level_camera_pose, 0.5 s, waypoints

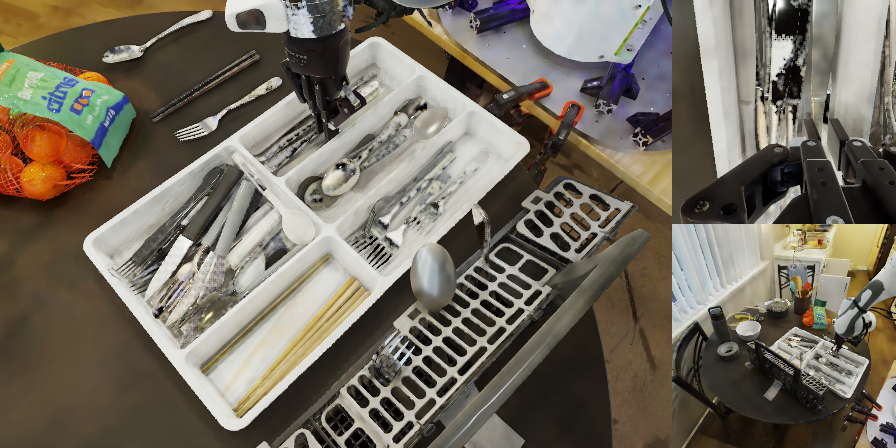R -10 501 406, 7 99 -8, 69 -11 -72, 13. Camera 536, 0 89 46, 100 0 0
R498625351507599492569489428013

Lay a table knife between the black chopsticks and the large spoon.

R497629351508599492568488428014
